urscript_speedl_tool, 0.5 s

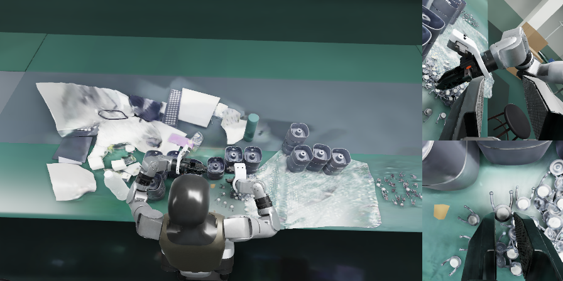R 117 1090 460, -18 86 48, 98 17 6, 15. L -12 924 444, 99 6 -14, -7 -64 -77, 32. Camera 1141, 1 85 53, 100 -2 0

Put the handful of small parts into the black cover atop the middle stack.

speedl(in_tool([0.024, -0.028, -0.067, 0.70, 0.06, -0.14]), a=5) # right
rq_move(255) # right
speedl(in_tool([0.000, 0.000, 0.000, 0.00, 0.00, 0.00]), a=5) # left
rq_move(159) # left
